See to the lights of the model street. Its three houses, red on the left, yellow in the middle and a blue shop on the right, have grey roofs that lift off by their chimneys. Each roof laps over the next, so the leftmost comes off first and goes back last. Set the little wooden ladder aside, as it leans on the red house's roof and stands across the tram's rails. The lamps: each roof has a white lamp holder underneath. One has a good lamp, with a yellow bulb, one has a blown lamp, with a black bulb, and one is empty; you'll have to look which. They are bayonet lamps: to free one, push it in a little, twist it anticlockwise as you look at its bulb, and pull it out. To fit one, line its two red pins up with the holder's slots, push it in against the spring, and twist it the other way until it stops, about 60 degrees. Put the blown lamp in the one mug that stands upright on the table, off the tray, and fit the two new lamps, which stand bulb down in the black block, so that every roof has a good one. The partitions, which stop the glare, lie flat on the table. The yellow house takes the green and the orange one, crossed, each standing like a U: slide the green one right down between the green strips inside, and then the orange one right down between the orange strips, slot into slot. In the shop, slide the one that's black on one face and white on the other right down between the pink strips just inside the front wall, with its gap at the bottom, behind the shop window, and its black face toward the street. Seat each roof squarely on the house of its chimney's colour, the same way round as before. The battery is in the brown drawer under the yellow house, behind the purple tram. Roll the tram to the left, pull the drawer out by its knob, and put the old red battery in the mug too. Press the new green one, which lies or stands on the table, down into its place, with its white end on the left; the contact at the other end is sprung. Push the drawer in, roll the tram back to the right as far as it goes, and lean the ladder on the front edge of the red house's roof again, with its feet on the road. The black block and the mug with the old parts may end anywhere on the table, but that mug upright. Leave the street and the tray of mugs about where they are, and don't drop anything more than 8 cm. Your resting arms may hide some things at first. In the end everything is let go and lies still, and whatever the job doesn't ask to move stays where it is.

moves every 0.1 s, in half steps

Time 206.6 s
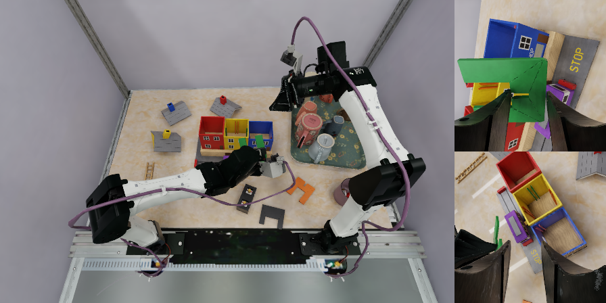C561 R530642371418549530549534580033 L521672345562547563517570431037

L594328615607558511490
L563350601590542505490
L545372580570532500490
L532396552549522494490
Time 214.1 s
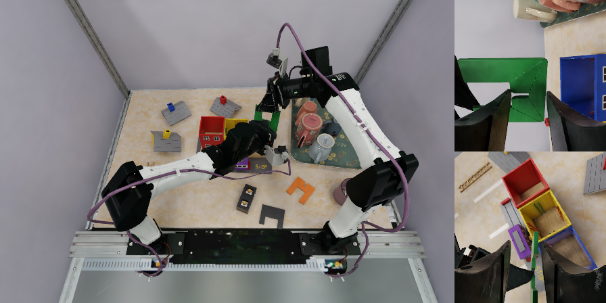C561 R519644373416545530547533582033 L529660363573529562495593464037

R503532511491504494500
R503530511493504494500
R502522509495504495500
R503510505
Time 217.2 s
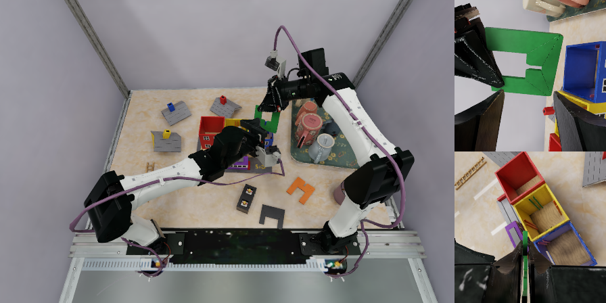C561 R520648374418549529549535580005 L519652358572520566510592462052

R450472518555462510496 L381460496463460387500
R412470521579442512496 L387502514454462381500
R383472521594430514496 L386534516450466380500
R374478517592432513496 L386534500456474381500
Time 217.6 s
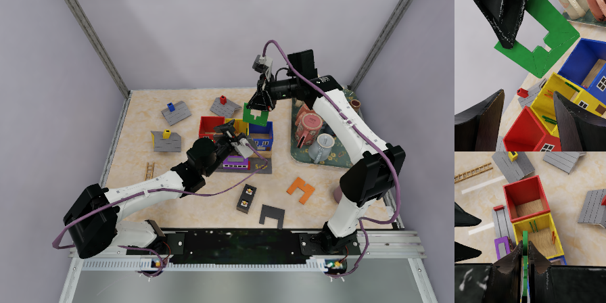C561 R510646375411539522530516594005 L504653359564502577553571454052

R375478513587436514496 L386514487463478379500
R411488516563456512496 L397502482476482395500
R441494520541474511496 L412502479481486413500
R474496520523488506496 L438508484488490443500
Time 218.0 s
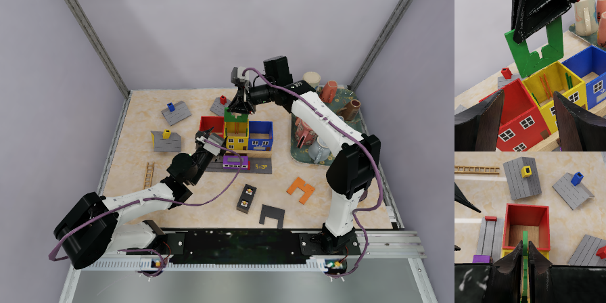C561 R493652376405532506503491600005 L487659357550487586585527455052

R489496520514496504496 L456516487490494466500
R501514513499502498496 L482536491489500493500
R509530506488508491496 L498560491487506511500
R509522504490508491496 L502558492488506515500
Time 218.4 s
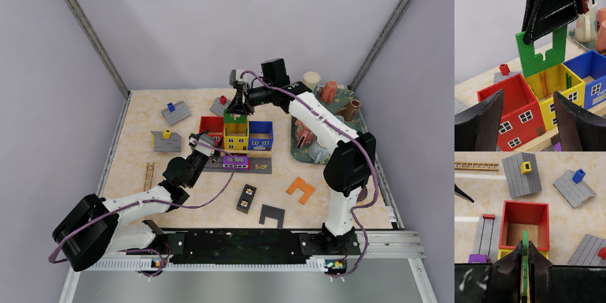C561 R493655377406533505503492600005 L485660357548485587587519455052

R509518504491508494496 L502554492488506513500
R509512506493508494496 L500550494488504513500
R507508506495508495496 L498546493491504512500
R506508508497506495496 L498546493491504512500
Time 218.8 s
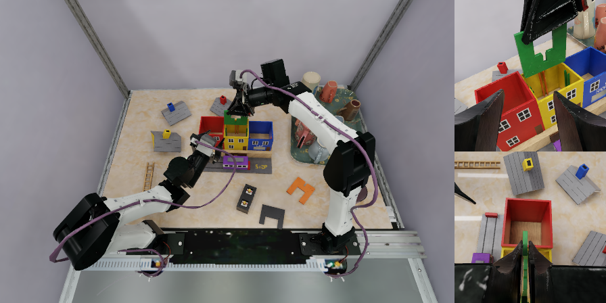C561 R493656377406534505503495600005 L485661357549487586587519454052

R506508508497506495496 L498544493491504510500
R506508508499506496496 L498544493491504510500
R506506508499506496496 L496542493491504510500
R506506508499506496496 L496542493491504510500
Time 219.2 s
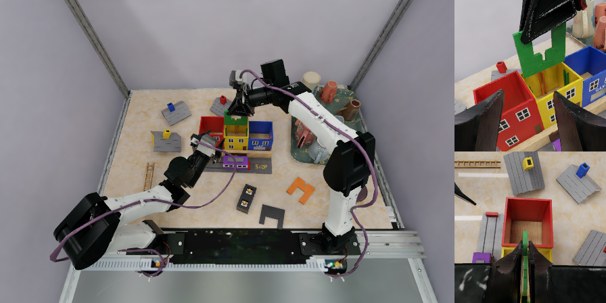C561 R493657376406535505504495600005 L486661357549487586586520454052

R506504508499506496496 L496542493491502510500
R506504508499506496496 L494540492491502510500
R506504508499506496496 L493540494491502510500
R506504508499506496496 L493542494491502510500
R506504508499506496496 L494542492491502510500
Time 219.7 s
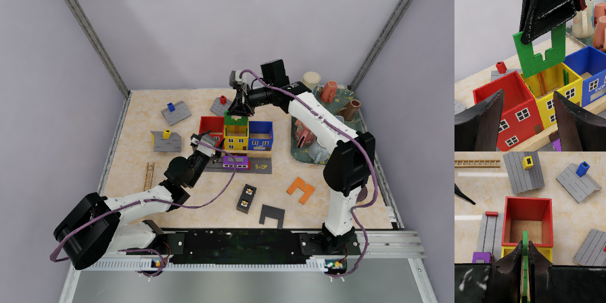C561 R493657377407535506504496600005 L486661357549487586586520453052

R504502507 L494542492491502510500
R503500505 L494540492491502510500
R503498505 L493540494491502510500
R501496504 L494542492491502510500
